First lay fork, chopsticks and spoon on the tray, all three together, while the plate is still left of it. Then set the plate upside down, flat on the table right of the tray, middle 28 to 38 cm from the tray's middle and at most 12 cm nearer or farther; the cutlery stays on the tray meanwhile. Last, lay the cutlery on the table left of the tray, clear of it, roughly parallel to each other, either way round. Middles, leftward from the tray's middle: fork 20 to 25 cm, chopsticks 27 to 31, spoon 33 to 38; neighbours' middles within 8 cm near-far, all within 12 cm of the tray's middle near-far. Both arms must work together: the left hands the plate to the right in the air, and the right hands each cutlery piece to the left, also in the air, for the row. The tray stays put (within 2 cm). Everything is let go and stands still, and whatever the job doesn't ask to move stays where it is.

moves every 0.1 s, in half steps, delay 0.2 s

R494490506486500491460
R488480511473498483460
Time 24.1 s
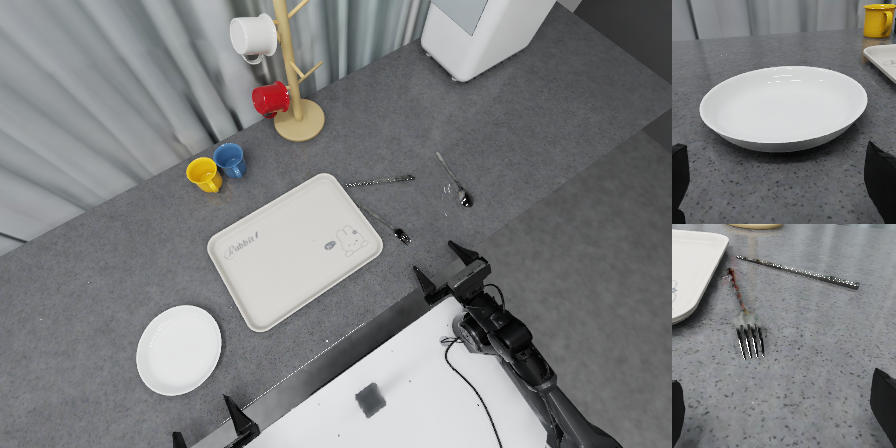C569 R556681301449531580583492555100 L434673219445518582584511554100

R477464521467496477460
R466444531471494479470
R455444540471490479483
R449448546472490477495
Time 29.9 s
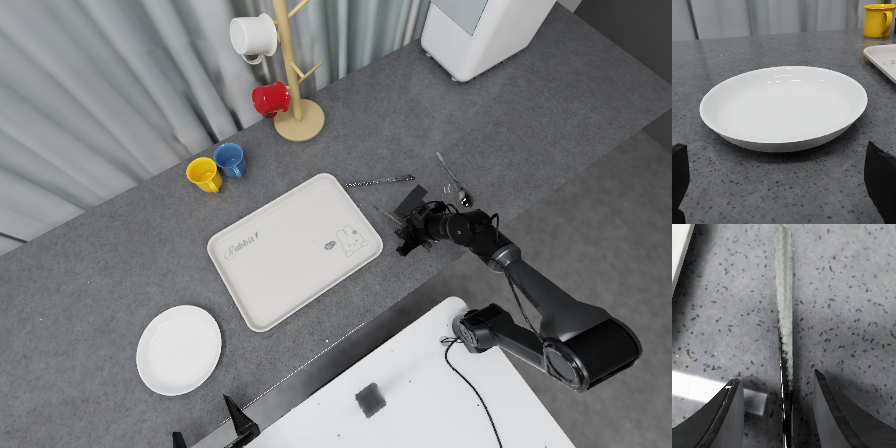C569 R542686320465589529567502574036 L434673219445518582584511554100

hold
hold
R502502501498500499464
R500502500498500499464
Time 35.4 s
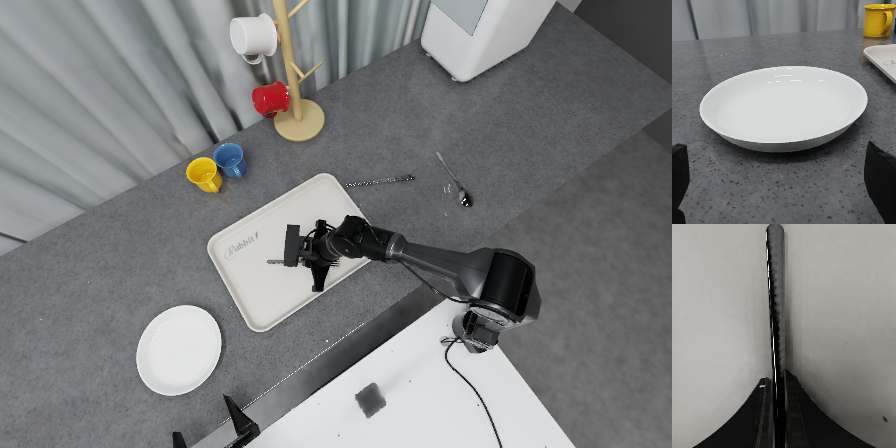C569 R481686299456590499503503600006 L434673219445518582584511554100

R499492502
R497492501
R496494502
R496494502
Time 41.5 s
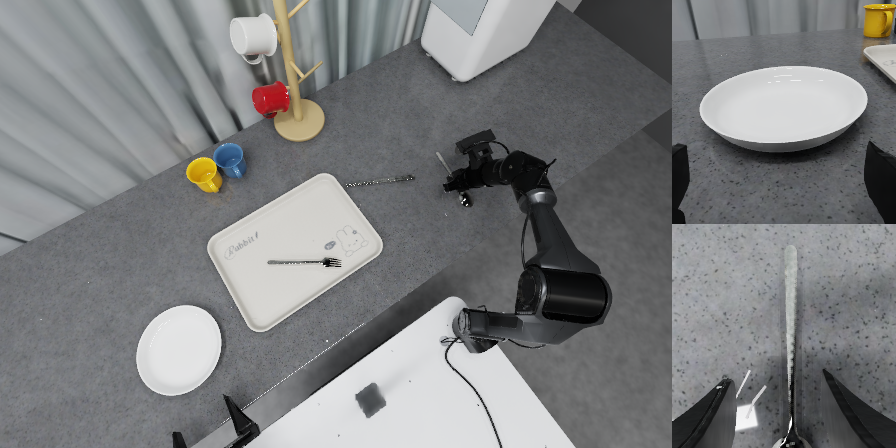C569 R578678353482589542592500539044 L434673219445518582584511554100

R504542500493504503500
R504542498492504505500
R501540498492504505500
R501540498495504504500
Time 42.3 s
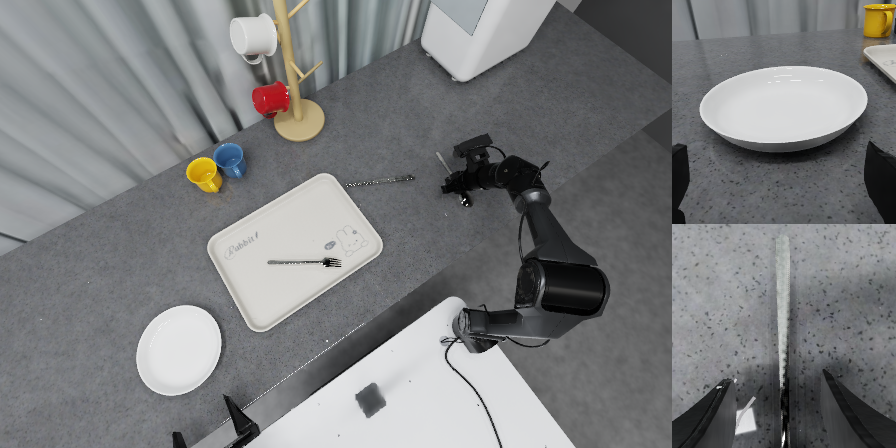C569 R579684354482588543592499539044 L434673219445518582584511554100

R500522496492502505500
R500522496493502503500
R502522497493504503500
R502518497495504504500
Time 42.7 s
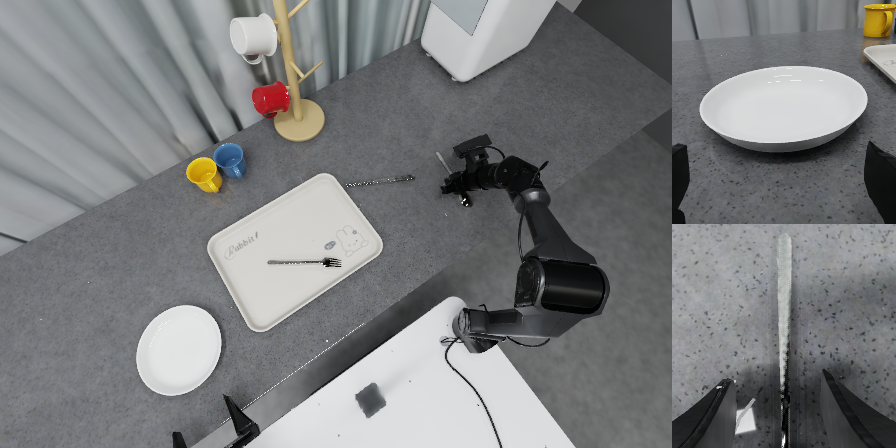C569 R579684354482589543592500539044 L434673219445518582584511554100

R502512497
R501506498
hold
hold
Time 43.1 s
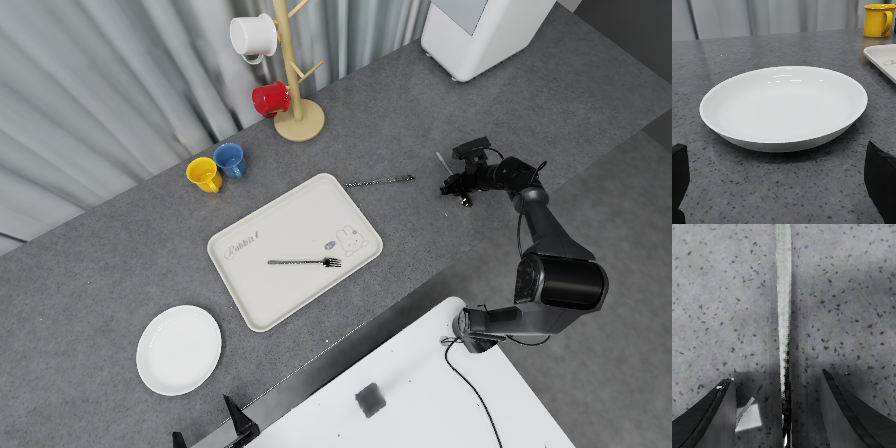C569 R579686354481589542593502538044 L434673219445518582584511554100

hold
R501502498498500499460
R499502497498500499460
R498502499497500501470
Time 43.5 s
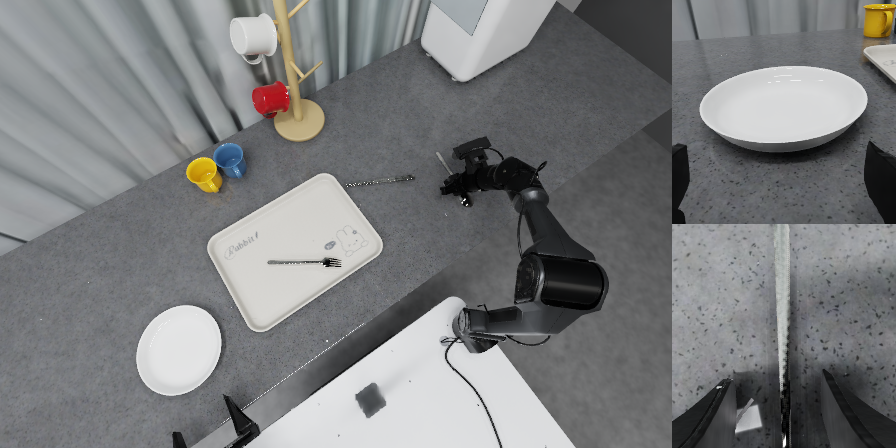C569 R579686354482589542593502537030 L434673219445518582584511554100

R499502497498498499490
hold
hold
hold
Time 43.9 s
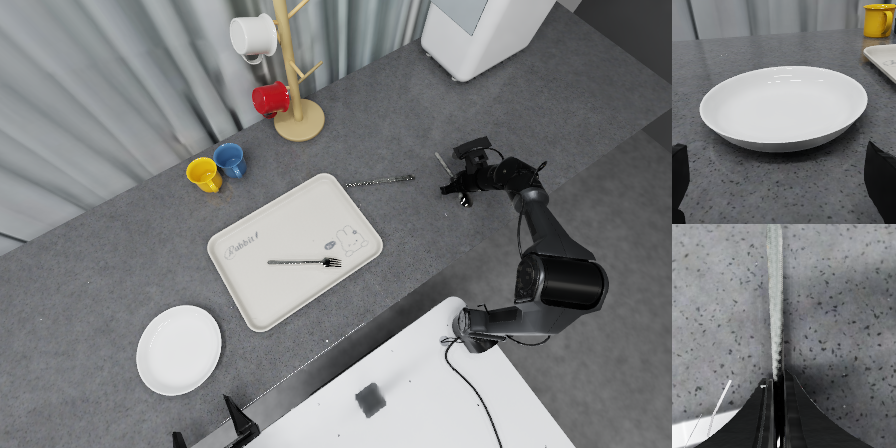C569 R579686354482589542593502537005 L434673219445518582584511554100

R499476497
R498450496
R473444487503492499496
R446440480510484499496
R433444479514480500496
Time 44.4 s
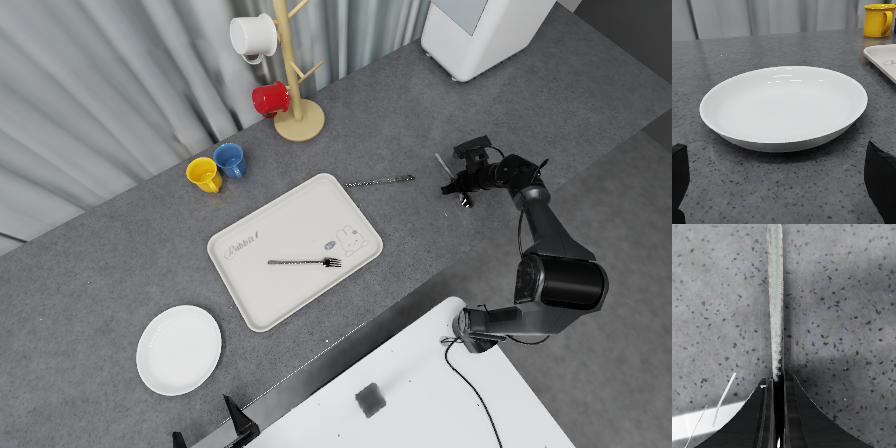C569 R579683352481590539592503538005 L434673219445518582584511554100

R423458472512476500496
R420472469507474500496
R419478467507474500496
R417480466507472500496
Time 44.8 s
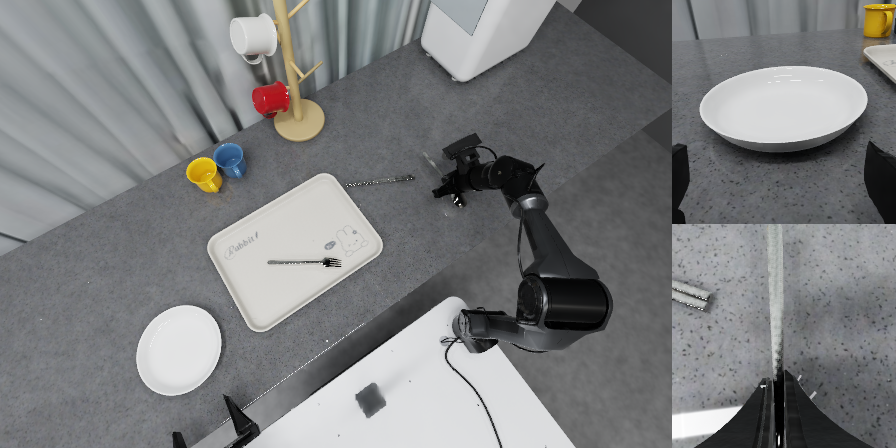C569 R567677348476588541587500550005 L434673219445518582584511554100

R417482466506472502496
R418482469506470502496
R418484469506470502496
R416484468506470502496
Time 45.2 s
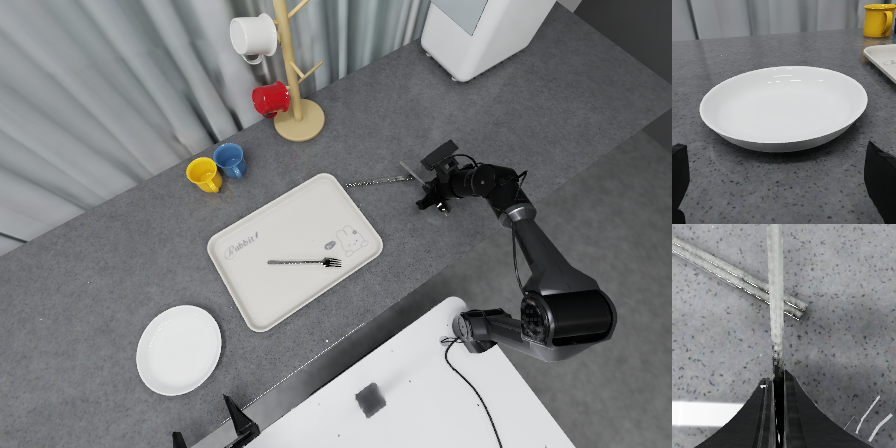C569 R554676342470588537577500564005 L434673219445518582584511554100

R417486466506470502496
R417486466506468502496
R417486466504468500496
R416484468506468502496
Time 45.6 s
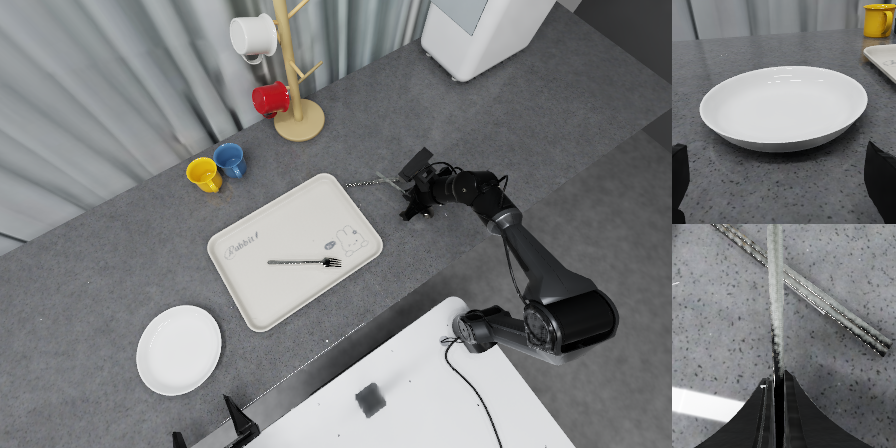C569 R540676336464588532565500576005 L434673219445518582584511554100

R414484471505470503496
R413486473505470503496
R413488473503470502496
R414486471505470503496
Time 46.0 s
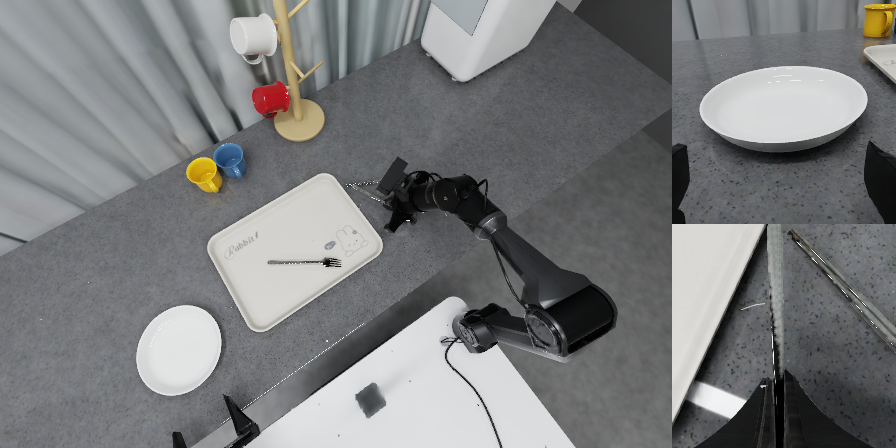C569 R528675330459588525551500586005 L434673219445518582584511554100

R414486471505470503496
R414486471505470503496
R412488470505472503496
R411488469505472503496
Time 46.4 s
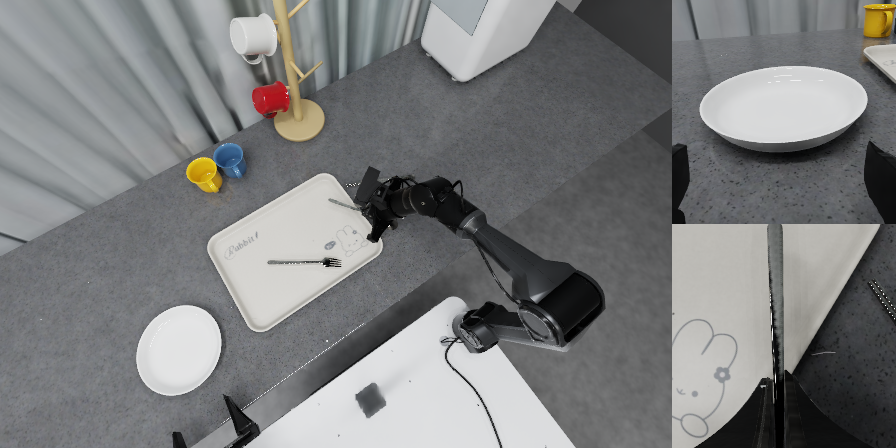C569 R515676325455588517536500593005 L434673219445518582584511554100

R413488469504472505496
R412486470504474505496
R412486468506474506496
R412486468506476506496
